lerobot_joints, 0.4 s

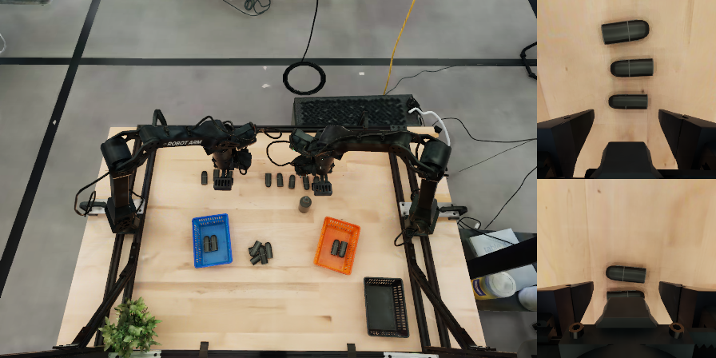R joints -26 110 74 -53 0 -27, 155 -154 48, -1 0 -100, -100 -2 1, 69. L joints 31 113 78 -55 -1 32, 172 151 48, 0 1 -100, 100 -3 0, 69. Camera -292 8 1031, 41 0 -91, 0 -100 0
{"right_j1.pos": -26.4, "right_j2.pos": 110.0, "right_j3.pos": 73.8, "right_j4.pos": -53.4, "right_j5.pos": -0.3, "right_j6.pos": -27.5, "right_grip.pos": 87, "left_j1.pos": 31.4, "left_j2.pos": 113.0, "left_j3.pos": 77.6, "left_j4.pos": -55.3, "left_j5.pos": -0.9, "left_j6.pos": 31.6, "left_grip.pos": 86}

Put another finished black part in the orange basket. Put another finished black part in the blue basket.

{"right_j1.pos": -26.4, "right_j2.pos": 110.8, "right_j3.pos": 72.9, "right_j4.pos": -51.7, "right_j5.pos": -0.3, "right_j6.pos": -28.1, "right_grip.pos": 88, "left_j1.pos": 31.5, "left_j2.pos": 113.8, "left_j3.pos": 76.5, "left_j4.pos": -53.4, "left_j5.pos": -0.9, "left_j6.pos": 32.0, "left_grip.pos": 88}
